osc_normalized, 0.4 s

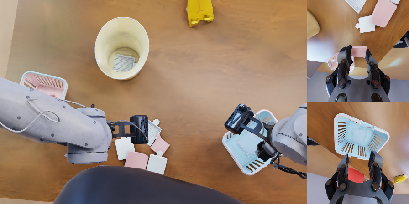R 344 -244 126, 0 0 -100, 94 -34 0, 61. L 230 161 116, 7 3 -100, -93 -35 -8, 38. Camera 195 12 1055, 17 6 -98, 30 -95 0

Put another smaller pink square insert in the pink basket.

[0.000, 0.000, 0.000, 0.000, 0.000, 0.000, -0.01, 0.074, 0.359, 0.058, -0.016, 0.032, -0.021, 0.65]
